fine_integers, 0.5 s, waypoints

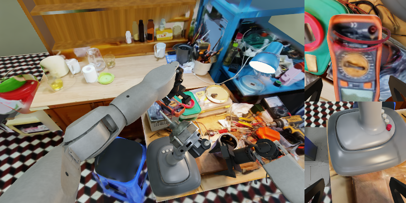R 370 -220 173, 0 71 -71, 100 1 0, 89. L 692 -54 223, 6 -7 -100, -67 74 -9, 88. Base. Camera 160 58 863, 63 0 -78, 0 -100 0
37011,-21993,17285,-17506,-17689,-7276,8927,69188,-5386,22302,-11128,28976,-1302,8834,0,0,0

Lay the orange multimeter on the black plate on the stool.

37012,-22003,17301,-17520,-17680,-7262,8996,69570,-4952,20378,-11327,28917,-1361,8961,0,0,6
